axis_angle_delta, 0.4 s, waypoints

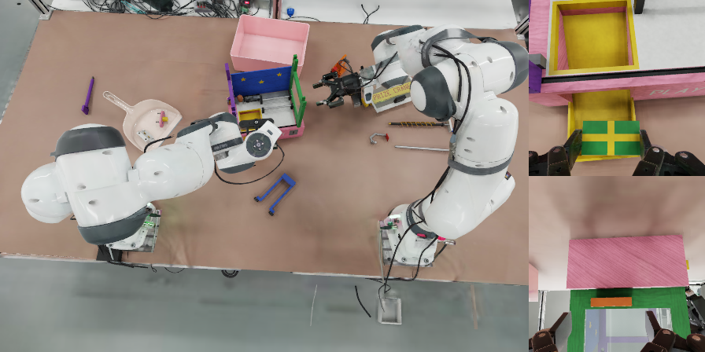R 475 -165 125, -16 92 -35, -99 -17 0, 76. L 260 52 65, 39 4 -92, 15 -99 2, 60. Camera -207 10 1090, 32 1 -95, 5 -100 1

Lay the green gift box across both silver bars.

right position: 0.0 0.0 0.0; rotation: -0.02 -0.43 -0.90 0.1; gripper: 7.6
left position: -1.4 0.7 2.5; rotation: 0.50 0.86 -0.06 1.9; gripper: 2.1
